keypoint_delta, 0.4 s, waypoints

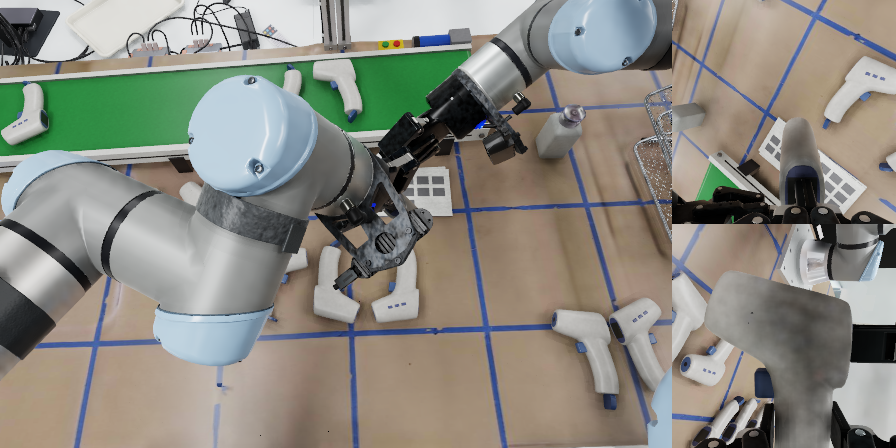R 26 527 305, -77 47 -44, -35 -88 -32, 40. L 41 497 248, 36 89 28, -76 45 -47, 1. Camera 815, -5 91 40, 100 5 0

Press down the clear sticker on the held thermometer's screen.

R501501500485465488513535513 L498496499470519481530483518
